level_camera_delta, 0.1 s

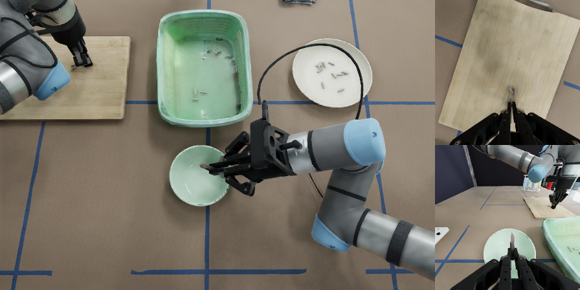R 5 717 212, -82 57 1, 1 0 100, 11. L -321 768 508, 0 100 -1, -34 1 94, 7. Camera 796, 1 94 35, 100 -1 0

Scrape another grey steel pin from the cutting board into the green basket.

R500500500500500500489 L500500500500500500493
